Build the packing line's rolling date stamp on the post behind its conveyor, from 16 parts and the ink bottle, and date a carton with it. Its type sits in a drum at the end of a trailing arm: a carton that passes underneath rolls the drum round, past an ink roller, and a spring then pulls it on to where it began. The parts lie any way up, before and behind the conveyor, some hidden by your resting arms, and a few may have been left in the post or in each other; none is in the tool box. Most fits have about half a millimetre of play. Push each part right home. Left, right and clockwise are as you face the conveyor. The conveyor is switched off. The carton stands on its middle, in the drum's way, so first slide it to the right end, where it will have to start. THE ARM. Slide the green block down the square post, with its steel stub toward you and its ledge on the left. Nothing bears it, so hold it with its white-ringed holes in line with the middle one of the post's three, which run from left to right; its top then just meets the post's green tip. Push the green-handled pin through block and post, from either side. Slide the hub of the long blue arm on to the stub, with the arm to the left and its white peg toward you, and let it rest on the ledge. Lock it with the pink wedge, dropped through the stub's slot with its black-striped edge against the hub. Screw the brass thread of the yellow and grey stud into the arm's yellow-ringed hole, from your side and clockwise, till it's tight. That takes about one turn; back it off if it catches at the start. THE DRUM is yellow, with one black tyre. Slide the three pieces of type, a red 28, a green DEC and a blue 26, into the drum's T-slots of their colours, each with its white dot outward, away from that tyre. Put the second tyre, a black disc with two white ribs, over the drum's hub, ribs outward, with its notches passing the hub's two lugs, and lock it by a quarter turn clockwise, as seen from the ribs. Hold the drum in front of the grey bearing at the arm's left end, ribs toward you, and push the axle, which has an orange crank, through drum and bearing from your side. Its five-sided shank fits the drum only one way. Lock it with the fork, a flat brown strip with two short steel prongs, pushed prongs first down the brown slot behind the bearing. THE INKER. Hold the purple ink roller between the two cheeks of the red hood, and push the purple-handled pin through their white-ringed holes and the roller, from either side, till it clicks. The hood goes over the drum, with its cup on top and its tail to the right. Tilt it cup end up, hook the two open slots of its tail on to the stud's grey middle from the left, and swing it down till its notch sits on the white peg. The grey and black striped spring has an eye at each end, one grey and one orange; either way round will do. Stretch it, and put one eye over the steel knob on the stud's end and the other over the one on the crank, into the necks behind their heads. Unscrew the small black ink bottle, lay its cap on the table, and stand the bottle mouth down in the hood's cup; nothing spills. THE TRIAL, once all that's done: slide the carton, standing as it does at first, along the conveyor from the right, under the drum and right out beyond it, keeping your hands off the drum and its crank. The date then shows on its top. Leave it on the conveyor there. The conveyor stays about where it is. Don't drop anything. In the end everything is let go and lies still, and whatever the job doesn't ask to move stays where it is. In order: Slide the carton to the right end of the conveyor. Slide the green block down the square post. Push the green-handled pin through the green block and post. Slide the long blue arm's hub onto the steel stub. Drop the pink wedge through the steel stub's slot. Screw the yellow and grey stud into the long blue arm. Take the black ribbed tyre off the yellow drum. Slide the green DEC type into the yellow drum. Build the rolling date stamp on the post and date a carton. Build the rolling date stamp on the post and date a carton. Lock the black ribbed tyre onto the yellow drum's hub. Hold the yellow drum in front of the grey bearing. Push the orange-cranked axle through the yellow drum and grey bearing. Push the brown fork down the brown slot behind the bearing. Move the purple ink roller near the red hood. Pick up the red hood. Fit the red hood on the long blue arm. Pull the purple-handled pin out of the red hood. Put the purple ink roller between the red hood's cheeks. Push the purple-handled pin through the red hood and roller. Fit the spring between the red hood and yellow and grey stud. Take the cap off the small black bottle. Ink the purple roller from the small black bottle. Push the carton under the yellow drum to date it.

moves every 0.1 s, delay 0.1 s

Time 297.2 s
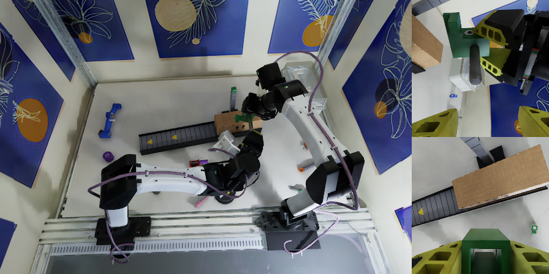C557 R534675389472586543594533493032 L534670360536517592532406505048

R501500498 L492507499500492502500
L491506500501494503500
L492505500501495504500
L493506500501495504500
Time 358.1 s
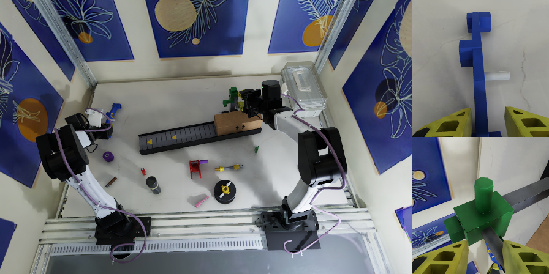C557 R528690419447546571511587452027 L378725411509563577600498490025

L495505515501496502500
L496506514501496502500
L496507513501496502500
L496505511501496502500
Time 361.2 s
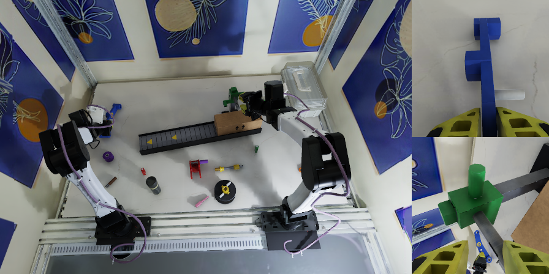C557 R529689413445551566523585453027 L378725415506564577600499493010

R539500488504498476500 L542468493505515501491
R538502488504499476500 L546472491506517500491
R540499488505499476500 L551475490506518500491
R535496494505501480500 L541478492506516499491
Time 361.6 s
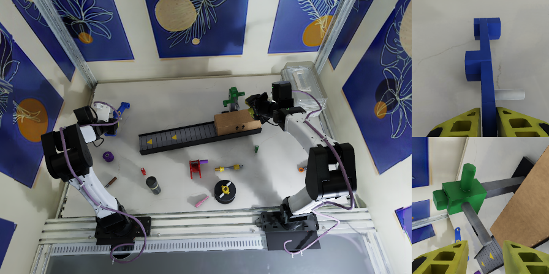C557 R536688407448558563540581458027 L389721414513565575599499484010

R537496494505501480500 L541476493507516499491
R538498493505501478500 L542474493507517499491
R543496491506501476500 L549472491508518499491
R538494495506502479500 L542474492508516499491
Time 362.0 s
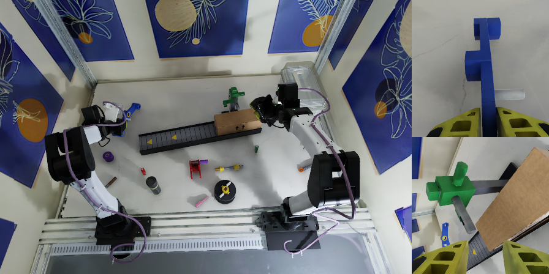C557 R541688402452562562552577463027 L400719412522565573596499473010

R538495494506502478500 L543474491508516498491
R540498493505502477500 L543475491507516498491
R544497490505502475500 L549475489507518498491
R540496494505503479500 L542476490507516498491
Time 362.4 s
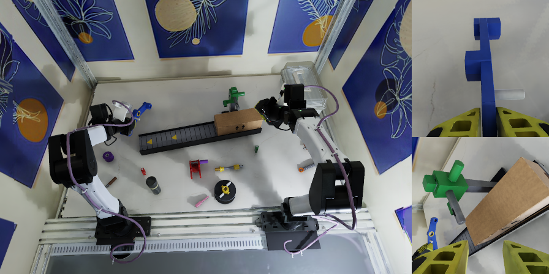C557 R546686398456565562563571470027 L412716411530564570592499462010

R540497492504502478500 L542476489507516497491
R540499491504501477500 L542477488507516497491
R544498488504501475500 L549476487507517497491
R539497491504502478500 L541477488507515497491
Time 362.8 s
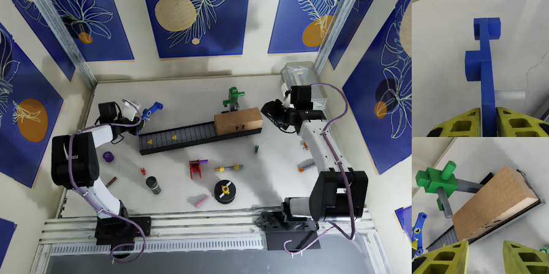C557 R552685394461568562573564475027 L424714410539564567587499451010

R539498490503502477500 L540476487507515497491
R540500488502501476500 L540475486507515497491
R544500485502501474500 L546474485507517497491
R539499489503502478500 L539476486507515497491
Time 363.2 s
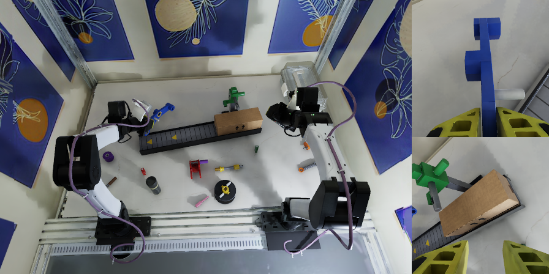C557 R557683390467570563582555482027 L435712408546563563581498442010

R538499488502502477500 L539475486507515496491
R539500486502501476500 L539472486507515496491
R543500483501501475500 L545470485508517496491
R539500487501502478500 L538470488508515495491
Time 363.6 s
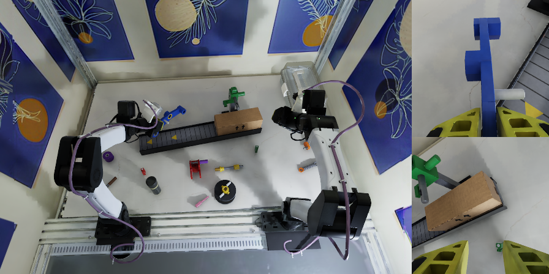C557 R563682386474572565589544488027 L447711404553563556574497433010

R538500486501501477500 L538467489509515495491
R539501485501501476500 L539464490509515495491
R543500482501501475500 L546461489510517494491
R538499486501502478500 L539462491510515494491
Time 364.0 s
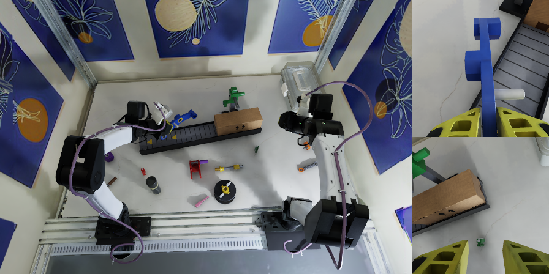C557 R568681382481573566595532493027 L458710400559564549566496425010

R538498486500501477500 L537462490510515494491
R538499485500500476500 L538463489509516494491
R542499481500500475500 L545461487509518494491
R537499484500502478500 L539464489509516493491
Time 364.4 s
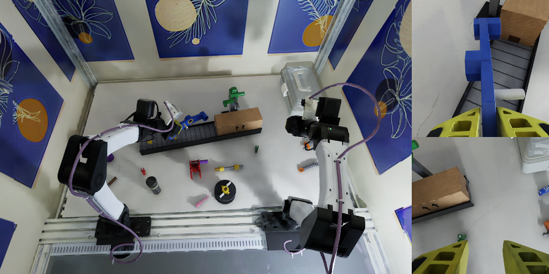C557 R575680378488572568598519498027 L469707397565562544557497418010

R529500490499503483500 L538467488507516493491
R522502495498504487500 L538471486506516493491
R522503497497505489500 L545470485506518494491
R522502497498506490500 L538474487505516494491
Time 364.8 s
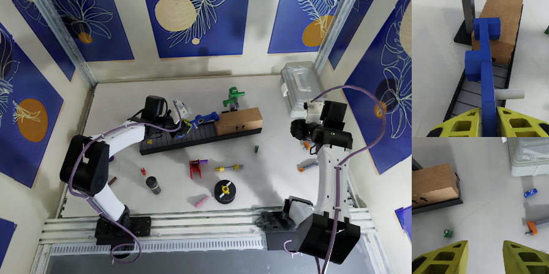C557 R577679375492572569599510502027 L479701394571560538548499412010

R522502498498507491500 L538479487504516494491
R519501498498507492500 L536483487503516494491
R515501499498505494500 L538483487503517495491
R511500499499504496500 L535482487503516494491
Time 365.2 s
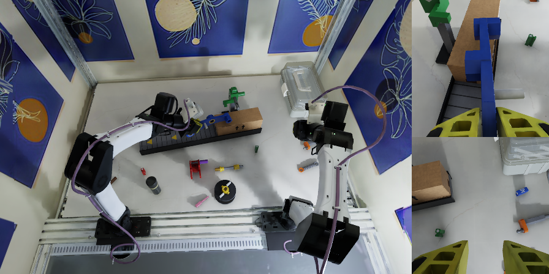C557 R581680375497573568600505499027 L490698391576558530537500407010

R507500500499503498500 L528481495503514494491
R503499501 L521483503503512494491
L519485507502512495491
R499498501 L514487502502510495491
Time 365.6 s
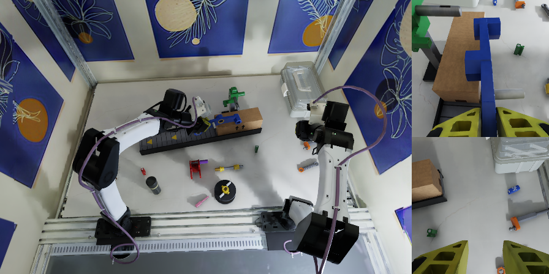C557 R583680374501574568600502496027 L498696392579557524529500404010

R499497501 L508488500502509495491
R498497502 L504489500502508495491
R499497502 L504488503502507495491
R499496502 L503488506502506494491
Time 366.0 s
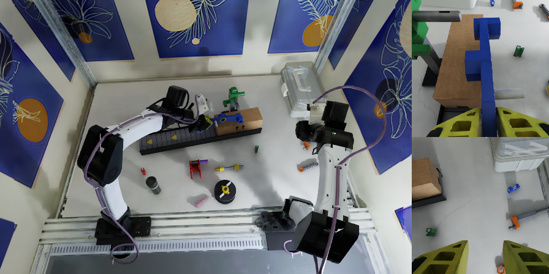C557 R583681374501574567600502496027 L500696393579557521526500403010

R499496501 L502488506502506494491
R499497501 L501488507502506494491
L501488506503505495491
L502488502503506495491
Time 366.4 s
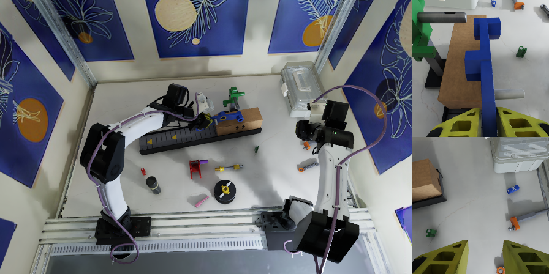C557 R583680375502574567600502496027 L500696396579557521526500403010

L503488499502506495491
L503488499502506494491
L504487500502505494491
L503488500503505494491
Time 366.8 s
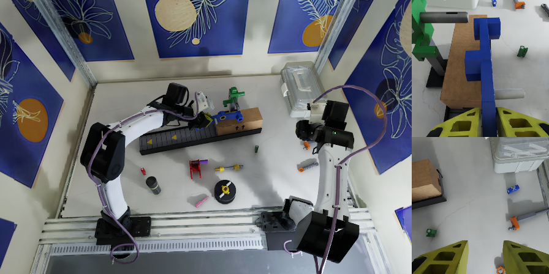C557 R583680375502574567600502496027 L499695396579557520525500403010

L503489500503505495491
L503491500503504496491
L504492500502503497491
L503495501502501498491
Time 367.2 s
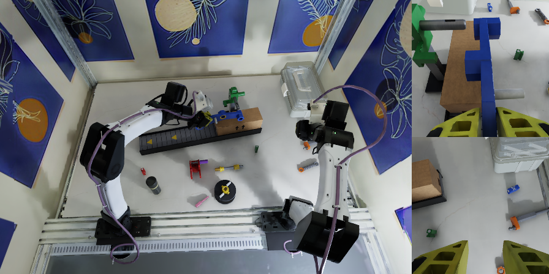C557 R583680375502574567600502496027 L500694396582555518522500402010

L502497501
L501499501
hold
hold
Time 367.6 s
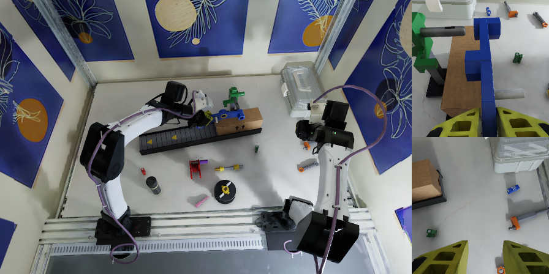C557 R583680375502574567600502495027 L500692396583553518521501402010

hold
hold
L499502500
L499502500
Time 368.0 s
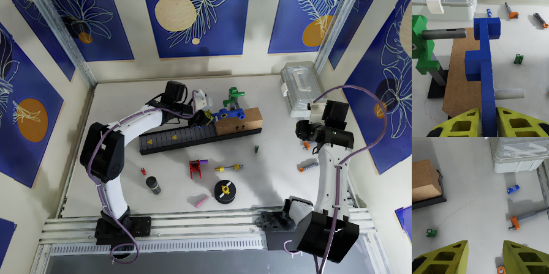C557 R583680375502574567600502495027 L500692396583553518521501402010

L499502500
L499502500
L499502500
L499502500
L499502500
L499502500
L499502500
L498502500
L498503502
L497504505498500500491
L497504507
L496504509
L498501508
L500496505
L502492502
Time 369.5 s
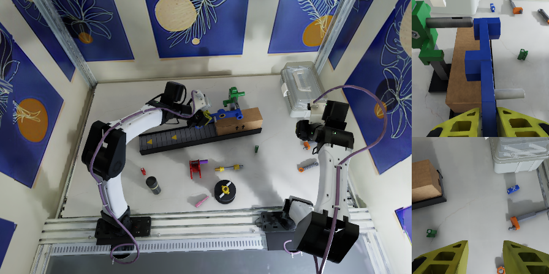C557 R583680375502574568600502495027 L499695398582554519522500403010

L502492501
L502493501
L502493501
L502494501
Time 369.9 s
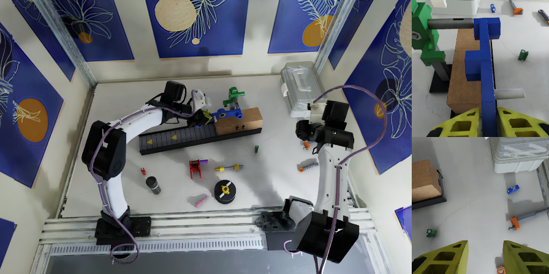C557 R583680375502574568600502495027 L499694398582553519522500402010

L501497500
hold
L500502498
L500501498
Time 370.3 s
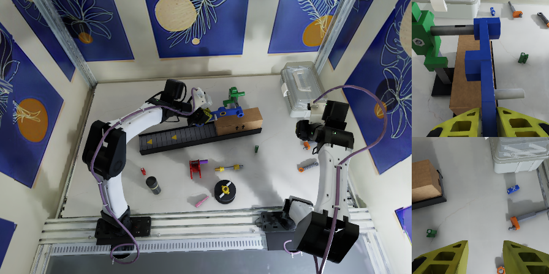C557 R583680375502574568600502495027 L499693399583553518521500402010

hold
hold
hold
hold
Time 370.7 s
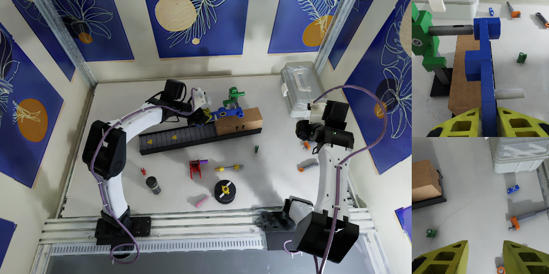C557 R583680375502574568600502495027 L499693399583553517521500402010

hold
L500500500
L499500501
L499500502
L499500503
L499500505
L499500505
L499499506
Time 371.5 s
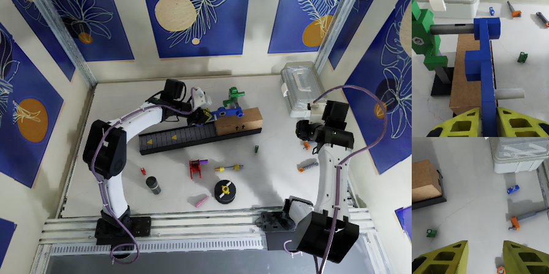C557 R583680375502574568600502495027 L499693400583553517521500402010

L498499506
L498500505
L499500502
hold
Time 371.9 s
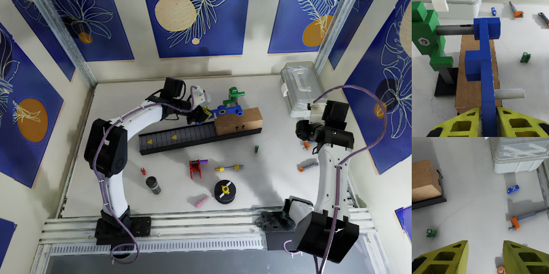C557 R583680375502574568600502495027 L499693401583553517521500402010

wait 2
L499500504
L498500507
L497500512500500501491
L496500515
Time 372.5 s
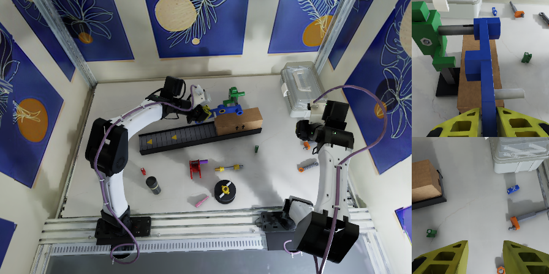C557 R583680375502574568600502495027 L499693403583553517521500402010

L496501516
L496501515
L496501513
L496501513
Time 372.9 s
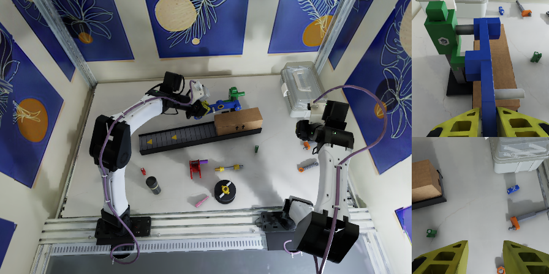C557 R583680375502574568600502495027 L497693409583553518521500402010

L496502513
L496502514
L497506509501501495491
L498511504501501491491
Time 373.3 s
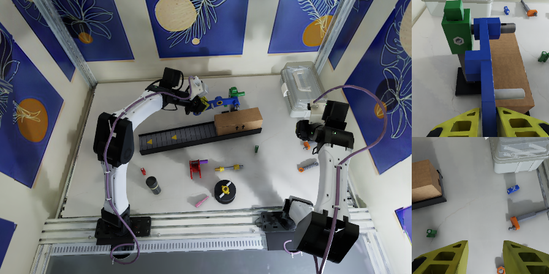C557 R583680375502574568600502495027 L496693414583553518521500402010

L497510504502499493491
L495507508502497495491
L493504511502495499491
L491504513502493500491
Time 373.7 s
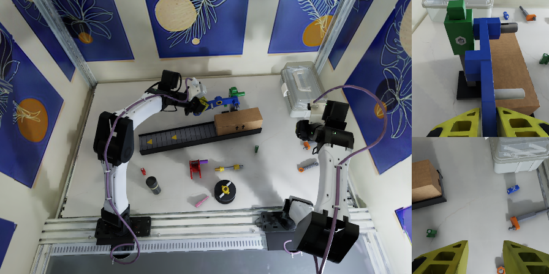C557 R583680375502574568600502495027 L496694414586548518520501402010

L494504510502495499491
L496504507501496499491
L498504504501497499491
L499504502500498498491
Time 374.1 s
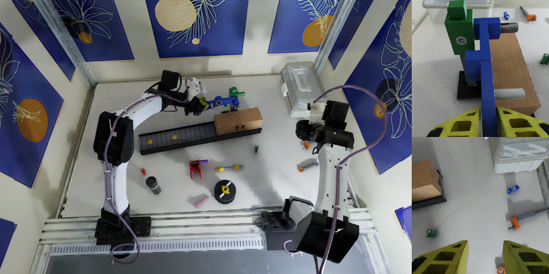C557 R583680375502574568600502495027 L496694414586548518520501402010

L501505500500499498491
L502505498499500498491
L501505498
L501504499
L501504499
L501504499
L501504499
L501504499
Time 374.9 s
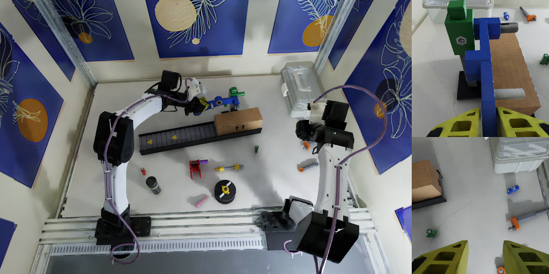C557 R583680375502574568600502495027 L496695414586547518520501402010

L501504499
L501503499
L501502500
hold
